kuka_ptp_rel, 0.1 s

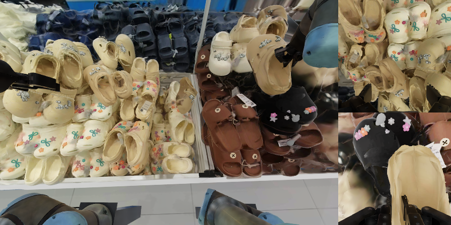R joints 67 -99 96 -112 -102 -21, 516 -437 1345, 29 -34 -90, 12 94 -31, 18. L joints 73 -127 111 -103 -81 -15, 372 371 1363, 49 1 -87, -1 100 1, 88. Camera 86 -4 1688, 53 0 -85, 1 -100 0

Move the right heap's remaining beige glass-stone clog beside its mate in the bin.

R: PTP_REL {A1 0.70, A2 0.14, A3 -0.35, A4 0.38, A5 -0.20, A6 0.64}
R: GRIP(0.0)
